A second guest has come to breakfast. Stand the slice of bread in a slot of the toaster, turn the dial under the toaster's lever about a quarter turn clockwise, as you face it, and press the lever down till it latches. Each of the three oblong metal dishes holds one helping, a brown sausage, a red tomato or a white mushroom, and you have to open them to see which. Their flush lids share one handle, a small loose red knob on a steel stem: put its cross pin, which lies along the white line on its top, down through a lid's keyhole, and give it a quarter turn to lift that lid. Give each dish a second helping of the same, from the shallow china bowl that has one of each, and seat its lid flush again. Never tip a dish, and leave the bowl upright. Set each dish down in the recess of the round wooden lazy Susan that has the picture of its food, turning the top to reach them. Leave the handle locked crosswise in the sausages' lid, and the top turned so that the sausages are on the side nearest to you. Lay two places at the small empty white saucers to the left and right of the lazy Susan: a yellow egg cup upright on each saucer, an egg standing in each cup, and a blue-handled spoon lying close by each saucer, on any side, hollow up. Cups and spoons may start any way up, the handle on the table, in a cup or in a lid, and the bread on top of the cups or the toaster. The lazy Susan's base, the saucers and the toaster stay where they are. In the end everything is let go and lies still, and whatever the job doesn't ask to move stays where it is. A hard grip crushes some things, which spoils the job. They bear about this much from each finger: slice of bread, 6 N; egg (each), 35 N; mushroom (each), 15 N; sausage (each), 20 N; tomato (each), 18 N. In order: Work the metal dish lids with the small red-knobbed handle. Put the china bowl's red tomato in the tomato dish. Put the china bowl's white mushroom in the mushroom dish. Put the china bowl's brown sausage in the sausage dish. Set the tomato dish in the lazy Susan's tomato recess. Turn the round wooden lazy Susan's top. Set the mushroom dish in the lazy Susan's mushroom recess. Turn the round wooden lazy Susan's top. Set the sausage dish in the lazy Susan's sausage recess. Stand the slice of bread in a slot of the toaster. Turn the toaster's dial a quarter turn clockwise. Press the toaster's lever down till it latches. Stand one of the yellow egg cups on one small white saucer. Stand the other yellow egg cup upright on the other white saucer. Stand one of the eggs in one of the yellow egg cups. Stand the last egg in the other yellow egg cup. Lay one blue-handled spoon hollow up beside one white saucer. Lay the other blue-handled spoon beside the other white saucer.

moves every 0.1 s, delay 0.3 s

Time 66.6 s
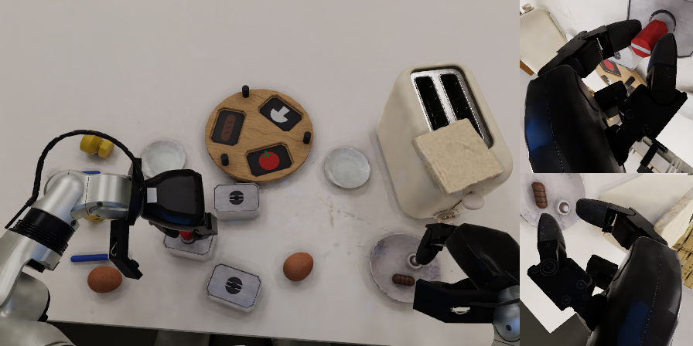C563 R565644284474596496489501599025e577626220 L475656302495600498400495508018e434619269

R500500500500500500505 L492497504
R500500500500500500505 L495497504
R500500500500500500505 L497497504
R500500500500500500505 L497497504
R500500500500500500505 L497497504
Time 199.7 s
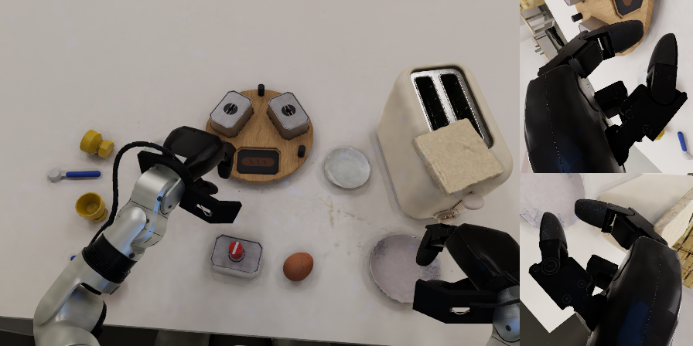C563 R565644284474597496488501599021e573633222 L488655321523597498449510414021e445637266

L507499478494492492516
L506500479495493492522
L507502478495494492519
L508502476494494492515
L507500485497497495511
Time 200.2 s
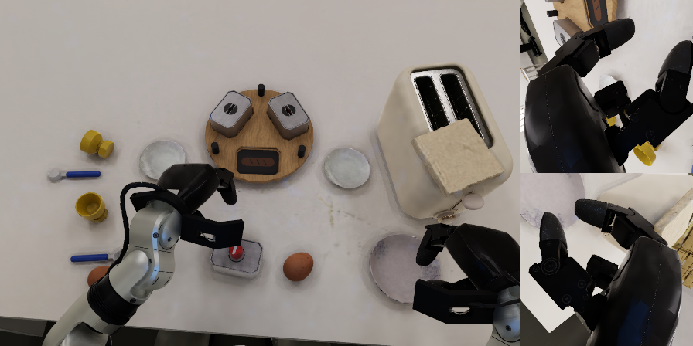C563 R565644284474597496488501599021e573633222 L490655308540591488464503407043e446643258

L506501486497498496519
L506502486497498496517
L506502485497497496514
L506502487497498496510
L506502488498498496507
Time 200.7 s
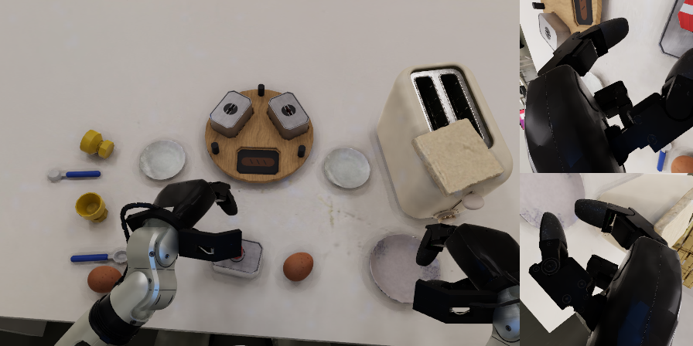C563 R565644284474597496488501599021e573633222 L491656301548586485472499404060e447645254

L506502488498498496506
L506501488498498497505
L506501490498499497505
L505501492499500498505
L505501494
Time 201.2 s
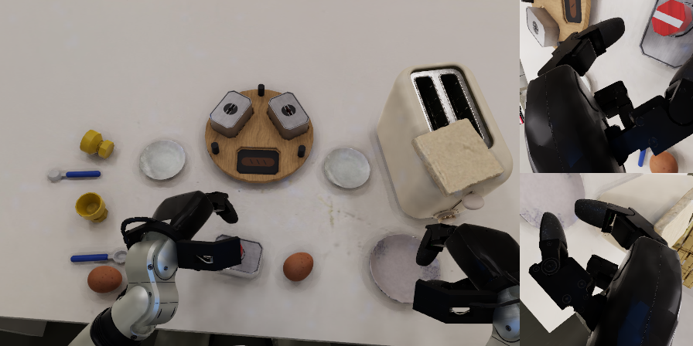C563 R565644284474597496488501599021e573633222 L492657298553583484477496403065e448647251

L504501495
L504501496
L505501496
L505501496
L503501497
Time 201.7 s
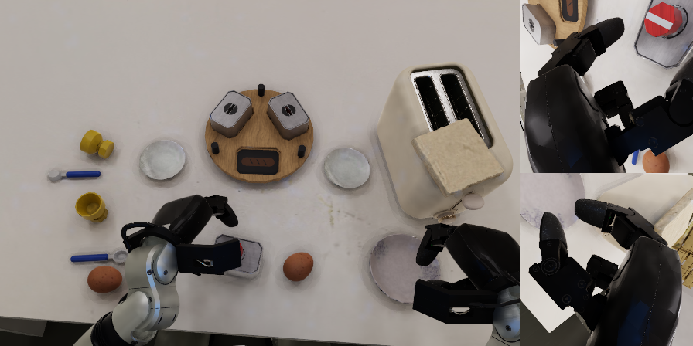C563 R565644284474597496488501599021e573633222 L492657297555582484479495402066e449647250

L502500498
hold
hold
hold
hold
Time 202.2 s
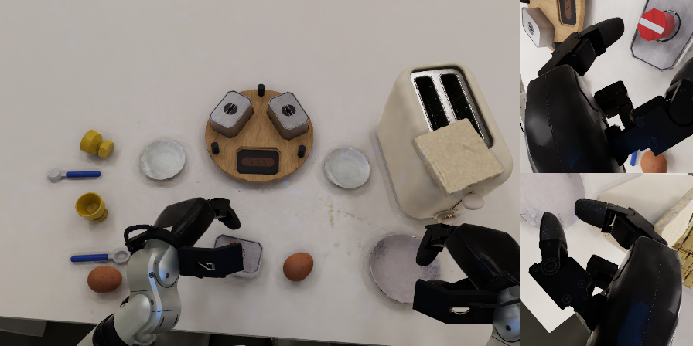C563 R565644284474597496488501599021e573633222 L493657296555582483477495403066e449648249

L504507499
L508513498500501500500
L509517498
L509517498
L508515498
L507514498
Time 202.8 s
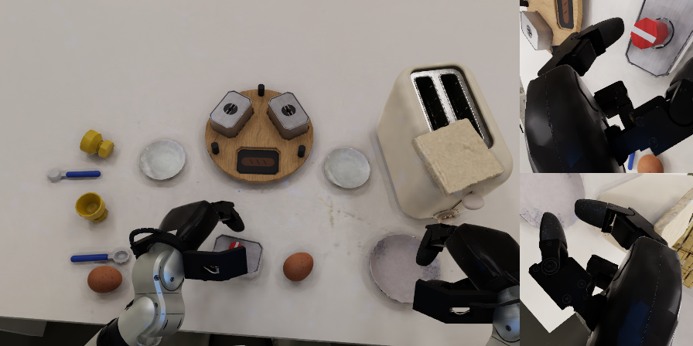C563 R565644284474597496488501599021e573633222 L495659295555582484477496403066e450648248

L504509498499501500460
L503505498499501500460
L502502499499501500460
L501502499499501500460
L501502499499501500460
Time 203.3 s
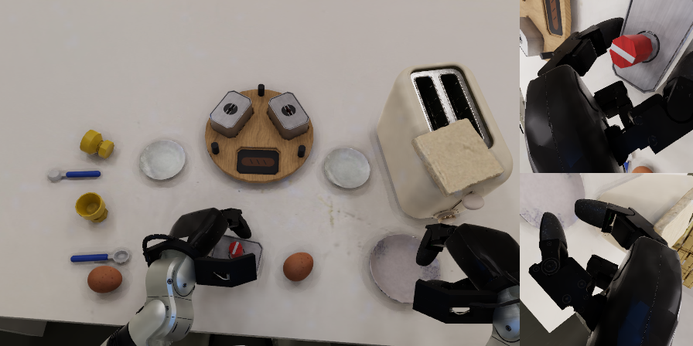C563 R565644284474597496488501599021e573633222 L497664295555582484477496403053e452650245

L501502499499501500460
L501500499
L501498500
L502493500
L502488501
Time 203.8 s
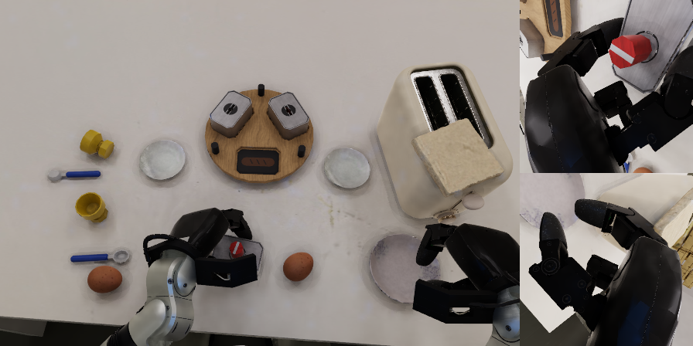C563 R565644284474597496488501599021e573633222 L498664295555582483476496403053e452650246

L500479500
L498471500
L498478499
L498488500
L498496500
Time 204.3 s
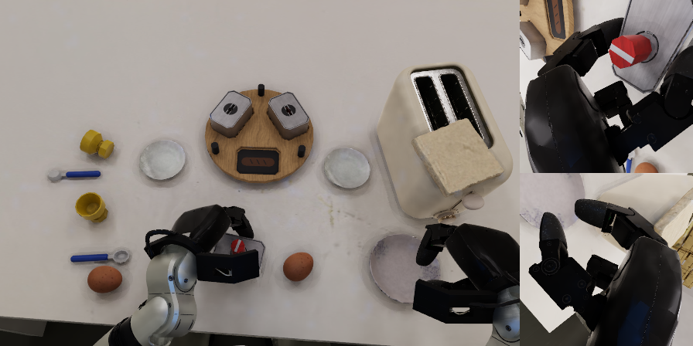C563 R565644284474597496488501599021e573633222 L498660294554582480475493403053e452649249

L498497502
L499496502
L499496502
L499497502
L499498501
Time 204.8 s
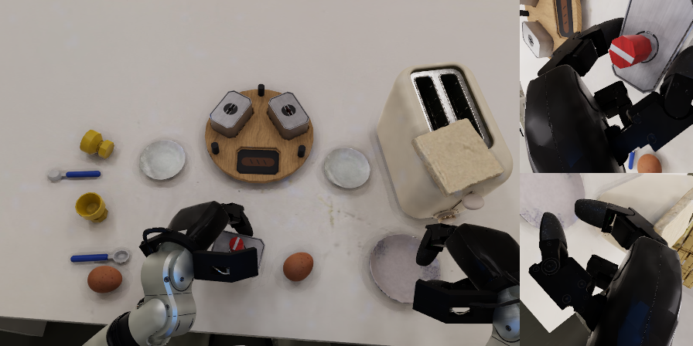C563 R565644284474597496488501599021e573633222 L498656294554582481475493403053e452648252

hold
hold
hold
hold
L502499516500498500490
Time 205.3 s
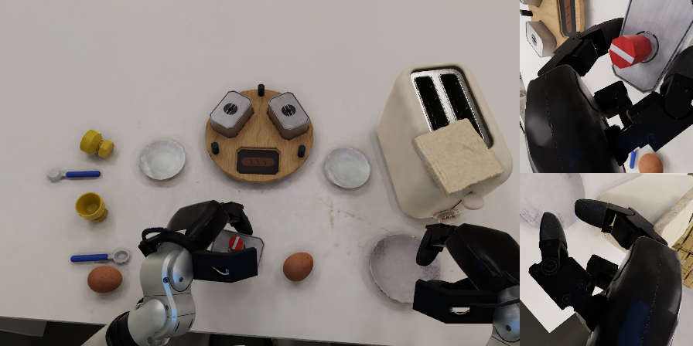C563 R565644284474597496488501599021e573633222 L498656294554582482476495403053e453648253

L504498530500496500490
L505500539499494499490
L503503526498496499490
L502503527498496500490
L504501533499496500490
L506500541499495499490
L503502527498496499490
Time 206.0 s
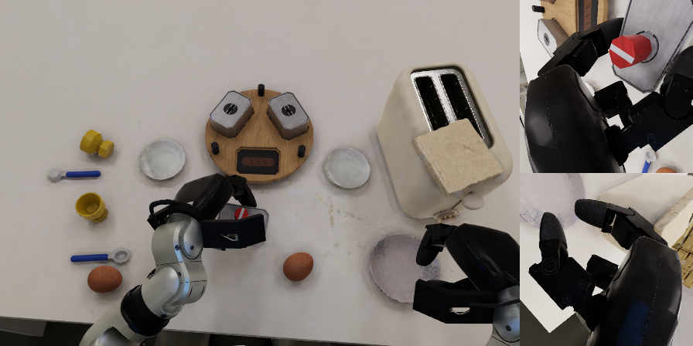C563 R565644284474597496488501599021e573633222 L499655307556582486481496402053e457647261

L503503527498496499490
L505500532499496499490
L506499538500496499490
L504501528499497499490
L503502523499498499490
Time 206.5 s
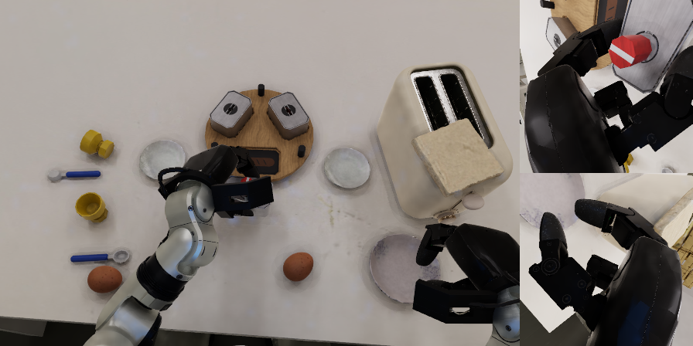C563 R565644284474597496488501599021e573633222 L502654320557582490488496401053e462644267

L504500521499498499490
L505498520
L505498516500499499490
L504499513
L505498511500499499490
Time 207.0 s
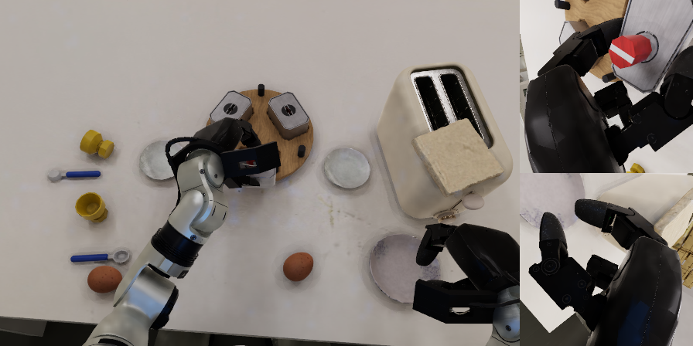C563 R565644284474597496488501599021e573633222 L503654333558581493493496400053e468638275

L505497510
L505497509
L505497509
L506496509501500499490
L505496507
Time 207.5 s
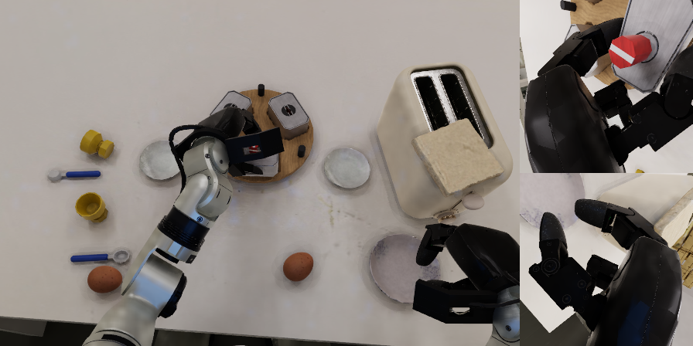C563 R565644284474597496488501599021e573633222 L504654337558581493496495400053e470635277

L505496504
L505496502
L505495501
L505495501
L505495501
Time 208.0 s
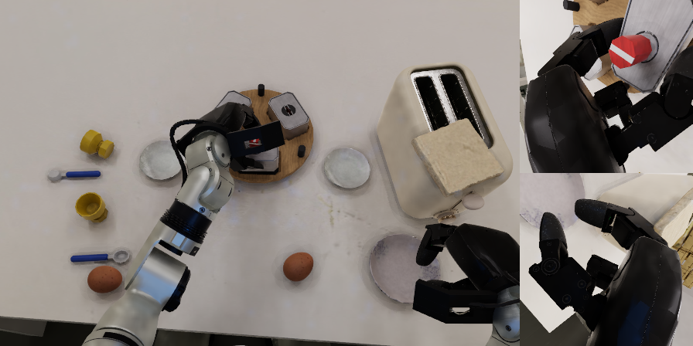C563 R565644284474597496488501599021e573633222 L504655339558581494497495400053e471634279

L504496501
L503498500
hold
hold
hold
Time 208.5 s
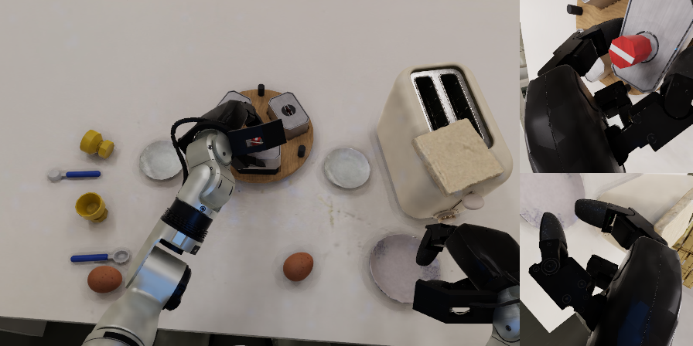C563 R565644284474597496488501599021e573633222 L505654340559580494496496400053e472633279

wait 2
L499503499500501501490
L498505499499502502490
L498508499
L497510499
L497508500
L497508500
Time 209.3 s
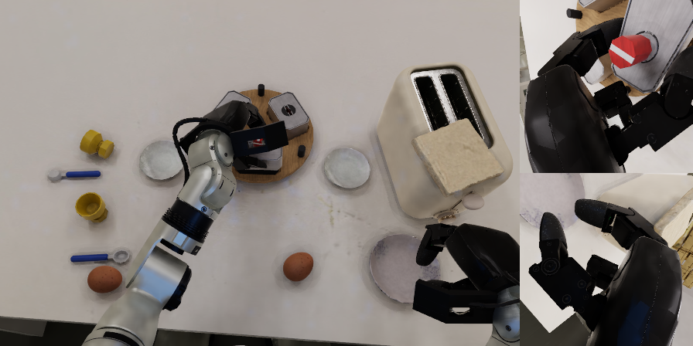C563 R565644284474597496488501599021e573633222 L506655339558581493494495400053e472633279

L497508499
L498508499
L499507500
L499507500
L499507500
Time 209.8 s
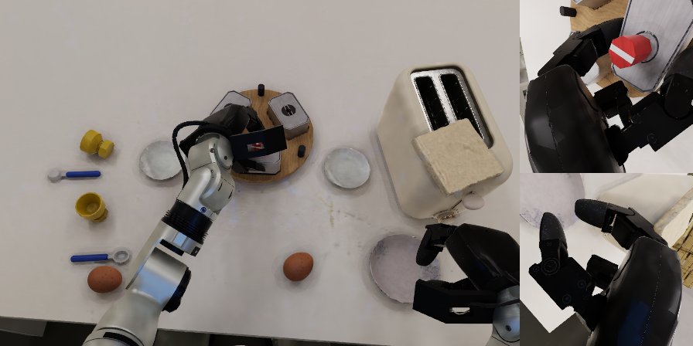C563 R565644284474597496488501599021e573633222 L505657339557582493494495400053e472634279

L499506500
L499505500500499499520
L499504499500499499520
L499503499499499499515
L499503499499500499510
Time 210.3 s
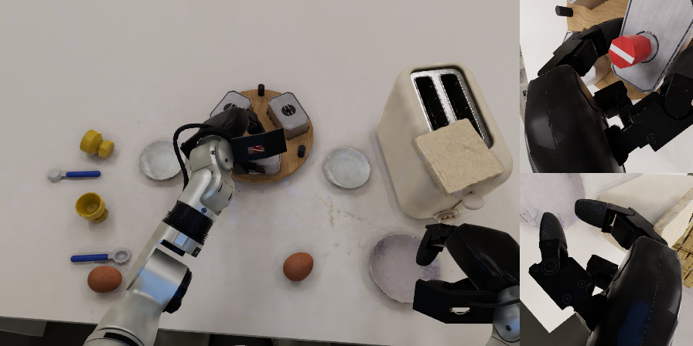C563 R565644284474597496488501599021e573633222 L505659340557582493494496400053e472634278

L499503498499500499507
L498503498499500500506
L498503499498499500505
L498501500499499500505
L498501500499499500505
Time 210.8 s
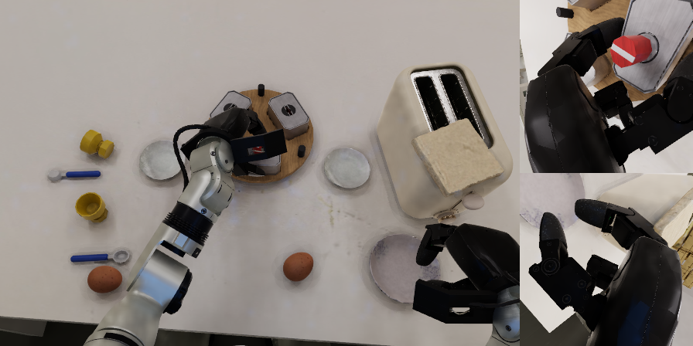C563 R565644284474597496488501599021e573633222 L505659339558581493494496400061e472634278

hold
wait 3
R501497503508501500500 L495492501
R502494507516503500500 L490484502
R503492509521503500505 L486475501
R504491509522503498505 L484471500
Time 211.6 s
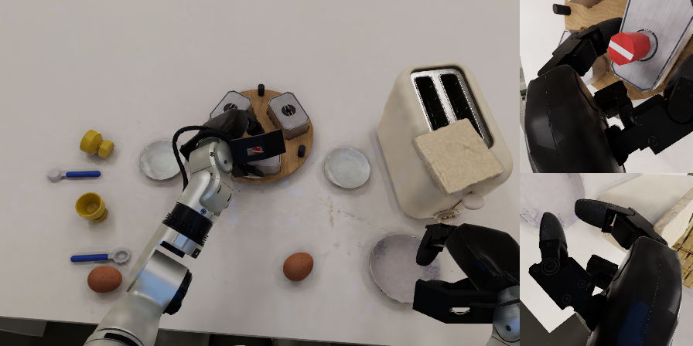C563 R565643285474596498489499599021e572634222 L504659339558581492495495400062e471634278

R503491508522503498506 L478473494502502499500
R504491508521504498506 L472477488502503498500
R502494506515502498506 L480484489502502498500
R502495505512502498506 L480488485502503497500
R502496505512502499506 L476491481502503497500
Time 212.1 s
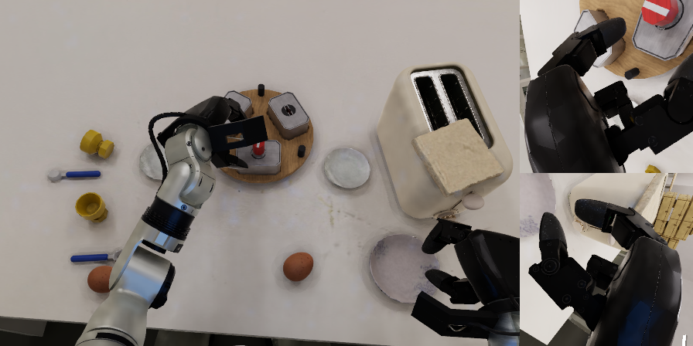C563 R567640288475592531495467594022e566638218 L495650338558581492494495400062e464634278

R502496505514502500506 L468491478502504496500
R502496505514502500506 L471489477503505496500
R502496505514502499506 L470489477503505495500
R501496505514502499506 L469490476503504495500
R500498503509501499506 L478491484503503496500
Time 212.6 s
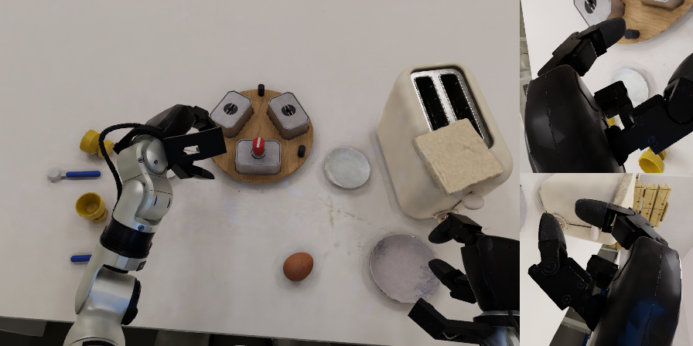C563 R568638291478584550497448585023e561641217 L482647330560579491490496401062e453637272

R500497503509501500506 L477491484503503497500
R500496504511501500506 L472492481502503497500
R500496505514501500506 L466492476502503496500
R499497504510500500506 L477492484503503496500
R498498504510500500506 L476491484503503496500
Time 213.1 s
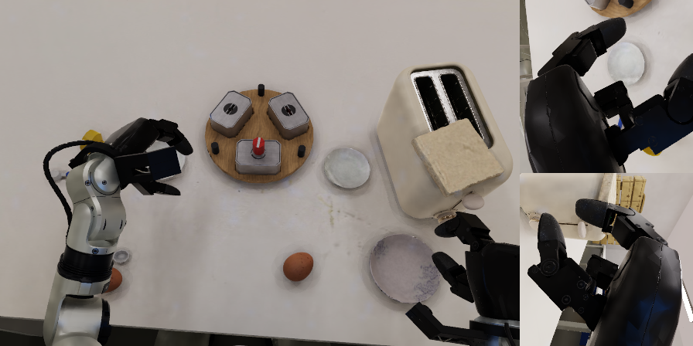C563 R569636292482575563499436576024e558643217 L471645323563577489485498401062e446639264

R498497505511501500506 L471492481502503497500
R498496506513501500506 L464494476502502496500
R498497504509500500505 L474494483502501497500
R498498504509500501506 L474493483502502496500
R498497505511500501506 L469493480502502497500
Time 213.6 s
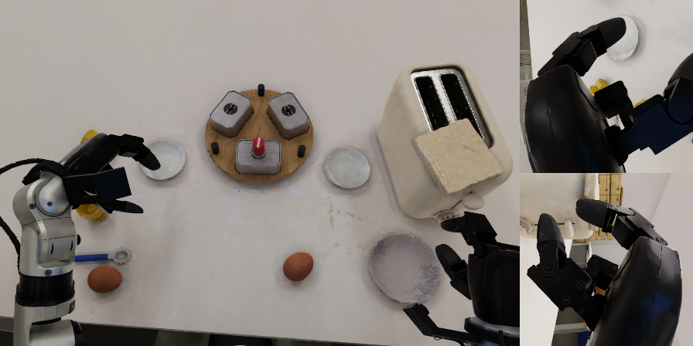C563 R571634294486561578501422562025e555645218 L458643313566574487480501402062e439638255

R498496506514501501506 L463494475502503496500
R497498504510500500506 L473494482502502497500
R497498504510500500506 L473493482502502496500
R497497505511500500506 L469493479502502496500
R497496506513501501506 L463493475502502496500
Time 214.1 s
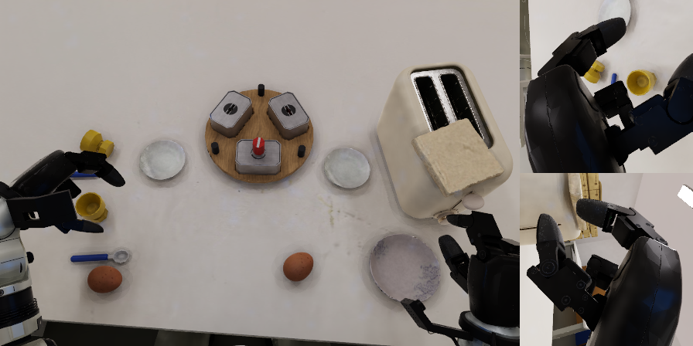C563 R572632296489549586502413550026e553647221 L447641306568572486476503403062e435637249

R496498505509500500506 L473494481502501497500
R496498504508499500506 L476495483502501497500
R496498504508499500506 L477495483502501497500
R496497504508499501506 L476494483502500497500
R496498504507499501505 L480494486502500498500
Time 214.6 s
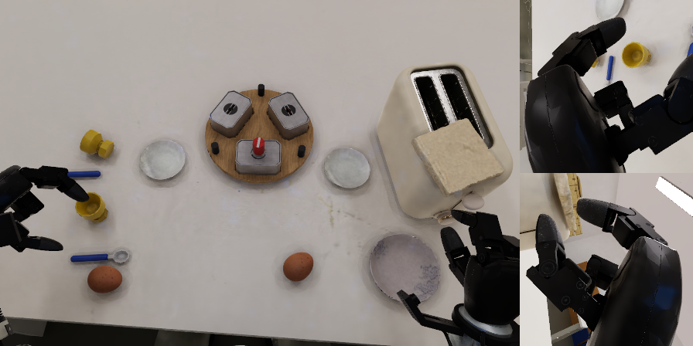C563 R572631298492535593502407536027e551648224 L436639299570569484472505404062e432634247

R496498503506499501505 L483495489
R495499503505499500505 L486495490502500498500
R495499502504499500505 L488496491
R495499502503498501505 L489495492e493489495
R496497504508499501506 L491496495e494489494
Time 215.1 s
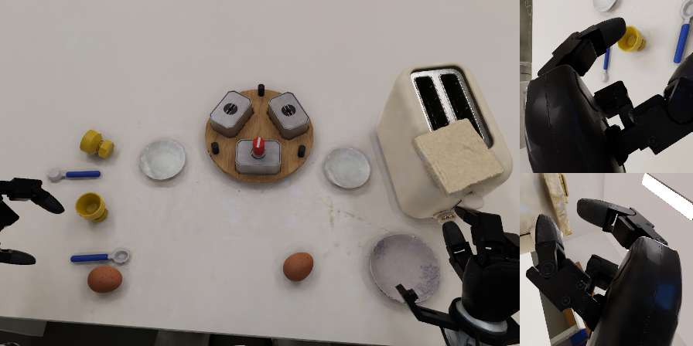C563 R573630299494526596501403526028e551649226 L428638294572567483470507405062e430631247

R496495506512500501506 L495497497
R497496507514500500506 L498498498
R496499505509499500505 L497497498
R495501503504498500505 L497497498
R494500502501498500505 L497497498
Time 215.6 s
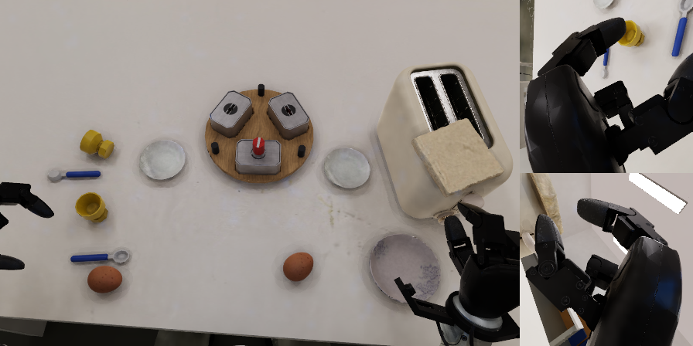C563 R574628300496512599501401512029e551650229 L426638292573567483470508405062e429628246

R494499502501498500505 L497498498
R494499502501498501505 L498499499
R494498501501498501505
R496498501500498501505
R497498500500499500505
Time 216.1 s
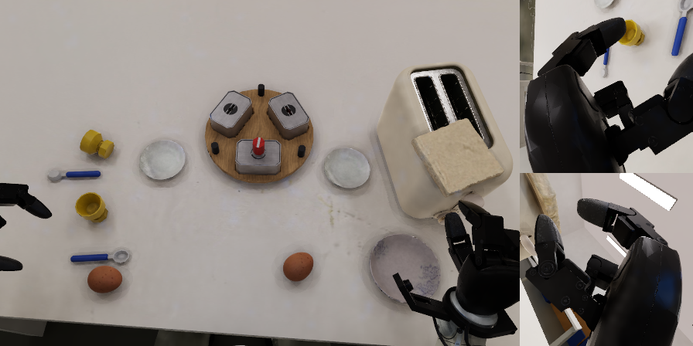C563 R574628301497509600500400509029e551650230 L425637292573567483471508405062e428628246

R498499500501499500505
R499499500501500500505
R500500500500500500505
R500501500499500500505
R500501500500500500505
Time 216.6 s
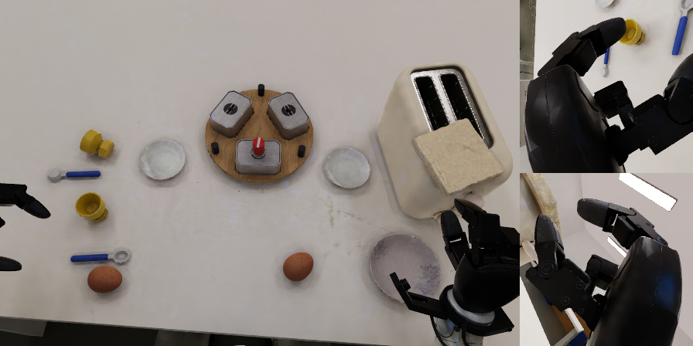C563 R572628301495508600501400508029e550650230 L425637292573567484471509405062e428628245

R500500500500500500505
R500500500500500500505
R500500500500500500505
R500500500500500500505
R500501507499500500505
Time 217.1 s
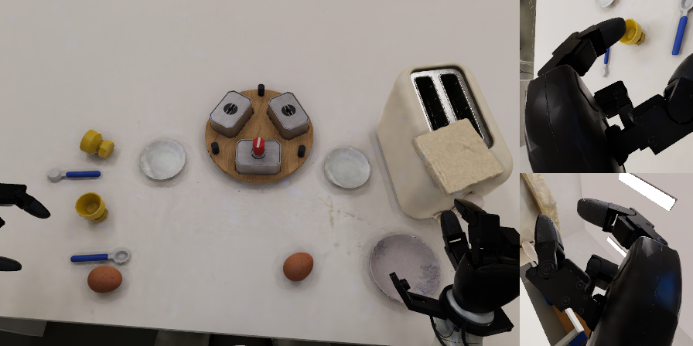C563 R572628301495508600501400508029e550650231 L425637292573567484471509405062e428628245

R500500514499500500505
R499502517498500500505
R499503516498501500505
R500503510498501500505
R500502509498500499505
R499501509499500499505
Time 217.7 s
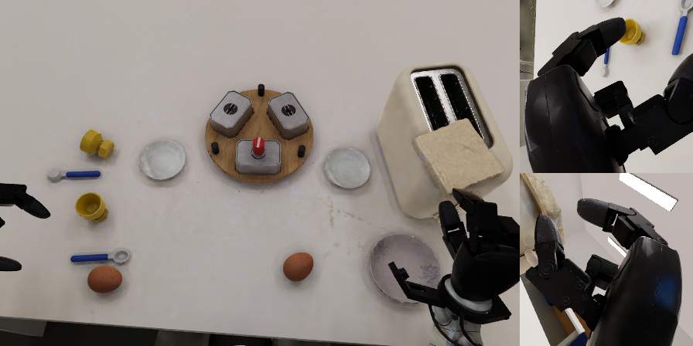C563 R572628305495509599501400509029e551650234 L425637292573567484471509405062e428628245

R499500508500500500505
R499501508500500500505
R499501508500500500505
R499500508500500500505
R500500508500500500505
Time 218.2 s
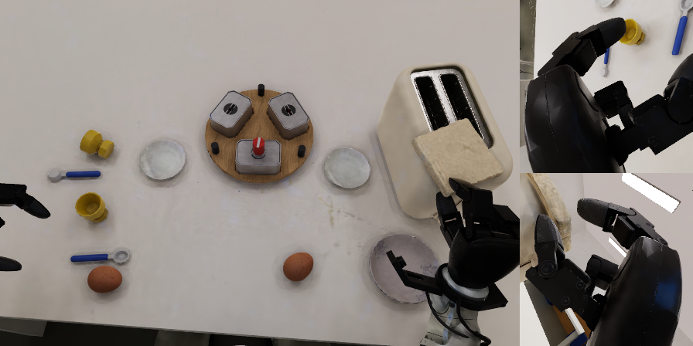C563 R572628309495510599501400510029e552650237 L425637292573567484471509405062e428628245

R500500505500500500505
R500500503500500499505
R499500503499500499505
R499500503499500500505
R500500502499500500505
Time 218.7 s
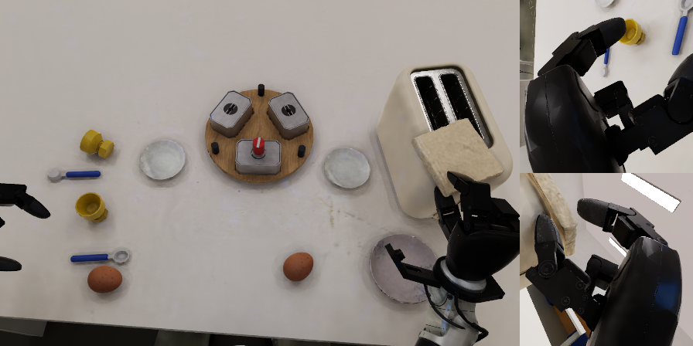C563 R572628311495509599501400509029e552650239 L425637292573567484471509405062e428628245

R500499502500500500505
R499499502500500500505
R500500502500500500505
R500500501499500500505
R500500501499500500505
R500500500500500500505
R500500500500500500505
R500500500500500500505
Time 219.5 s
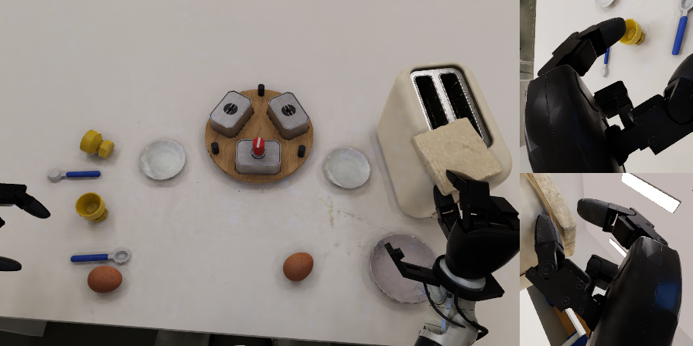C563 R572628312494510599501400510029e552650239 L425637292573567484471509405062e428628245

R500500500500500500495
R500500500500500500495
R500500500500500500493
R500500500500500500493
R500500500500500500493
R500499500501500500493
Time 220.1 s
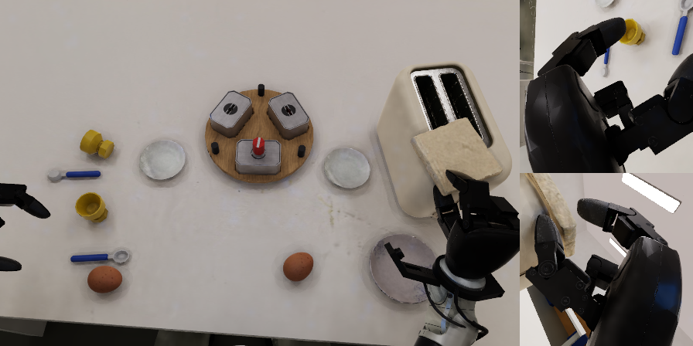C563 R572628312494510599501401510028e552650239 L425637292573567484471509405062e428628245

R500499499501500499493
R500500499501500499493
R500500499500500500493
R500501499500500500493
R500500499500500500494
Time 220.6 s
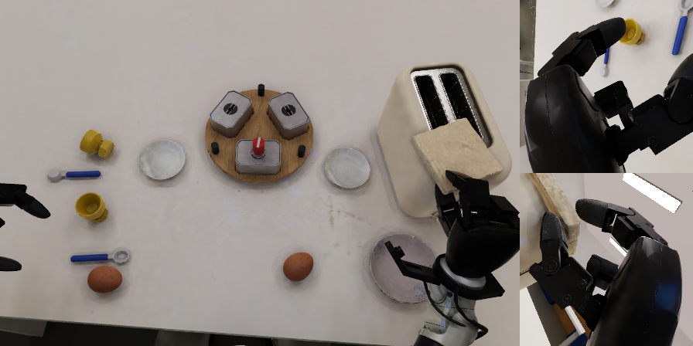C563 R572628312495510599501401510020e552650239 L425637292573567484471509405062e428628245

R500500499500500500495
R500500499500500500495
hold
hold
hold
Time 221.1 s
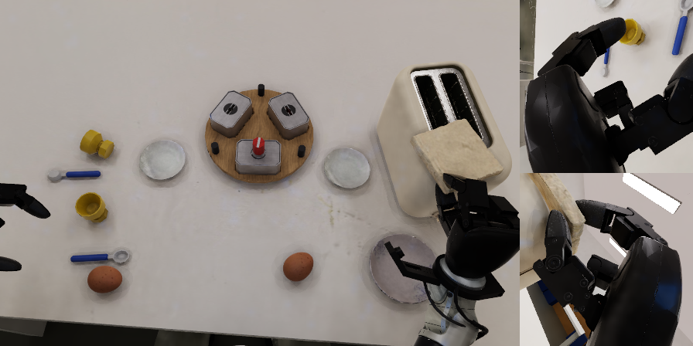C563 R572628312495511599501401511010e552650239 L425637292573567484471509405062e428628245

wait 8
R500498501
R500496502
R501491503
R501487503
R500484500
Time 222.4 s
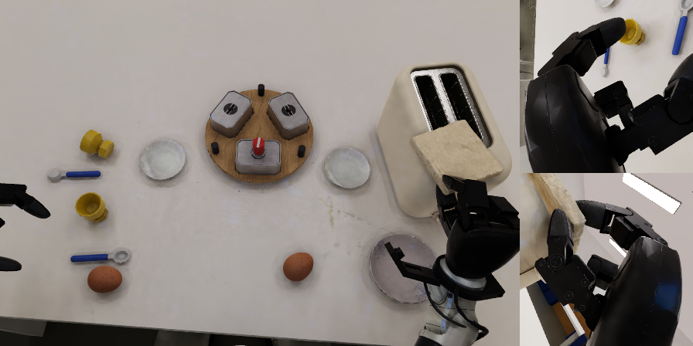C563 R572628312495511599500401511008e552650239 L425637292573567484471509405062e428628245

R500483498
R500487498
R501494499
R501498500
hold
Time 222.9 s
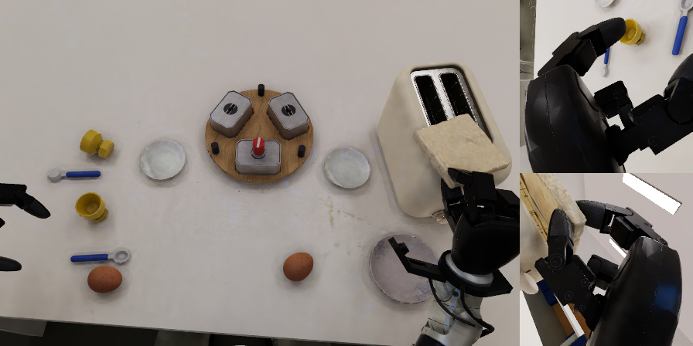C563 R572623312495511599501401511008e552650240 L425637292573567484471509405062e428628245

hold
R502494505497503506500
R504488510495506512500
R506483513494508515500
R507483514493508515500
R506483514493508516500
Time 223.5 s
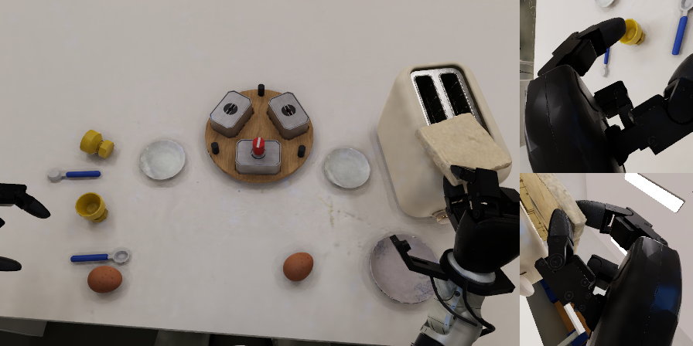C563 R572621313497513599508401513008e550650242 L425637292573567484471509405062e428628245

R505484514492509516500
R505485514492509515500
R503486515491508515500
R502487514491508515500
R500487513490508514500
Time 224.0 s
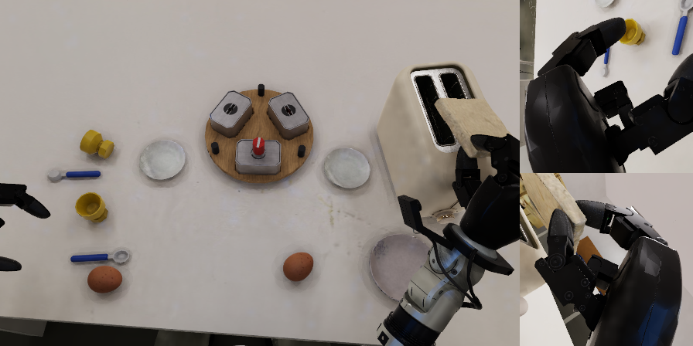C563 R576613319505522597535408519008e544649252 L425637292573567484471509405062e428628245

R499487511489509513500
R498487510488508513500
R497488509488508513500
R496488509487508513500
R494490510486508513500
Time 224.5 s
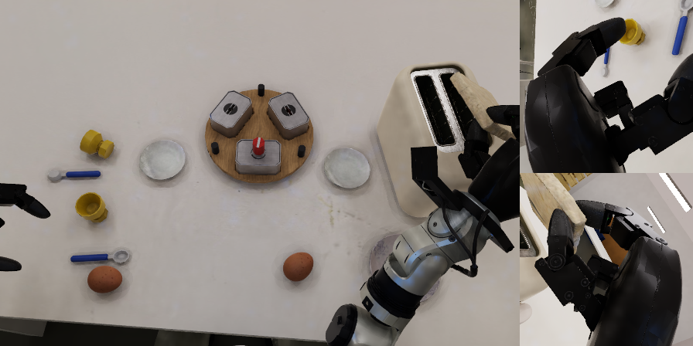C563 R578607324509536593559423524008e540642265 L425637292573567484471509405062e428628245

R493490510486508512500
R493491510487508511500
R492491510487508511500
R493492511489507511500e513472516
R493494512490506511500
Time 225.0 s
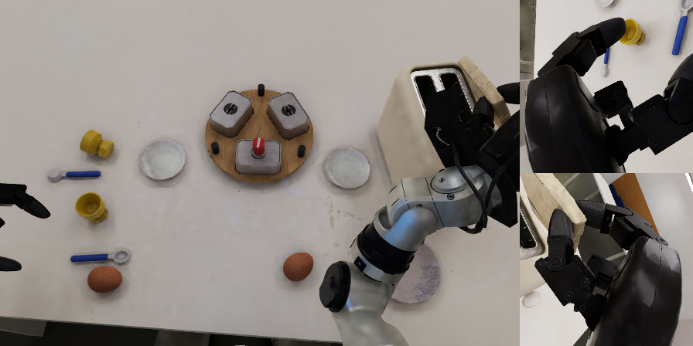C563 R577602327509552585578443527008e538631276 L425637292573567484471509405062e428628245

R491497514492504511500
R490499515494503511500
R492499514494504510500
R495498513495504510500
R495499513494504510500e501471506
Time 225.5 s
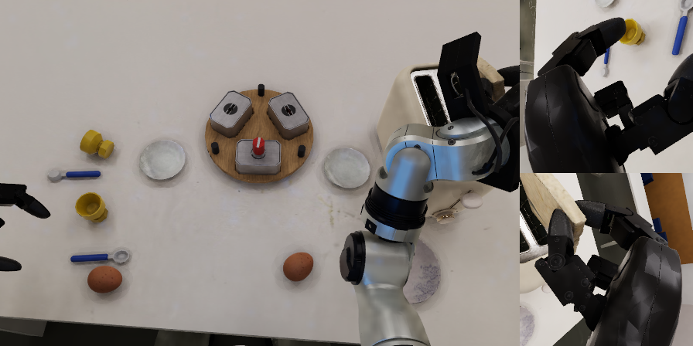C563 R576600331504563578589462526008e542620282 L425637292573567484471509405062e428628245

R495499513494504510500e501470505
R495498508496503505500
R493498508497502505500
R497496507497503505500
R495495508497502506500
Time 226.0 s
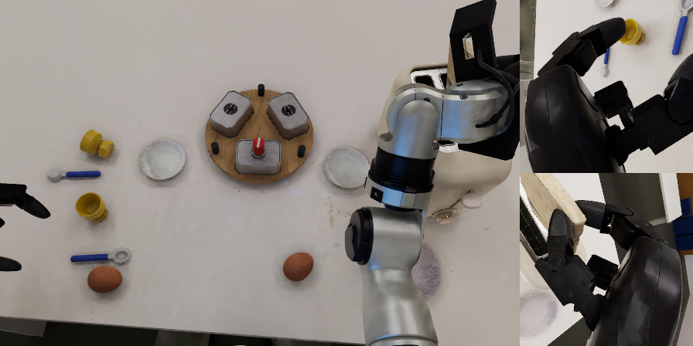C563 R574601337495568573596483523008e541608285 L425637292573567484471509405062e428628245

R497497508496502505500
R499497508497502505500
R499496508497502506500
R499496506498501503500
R498496503
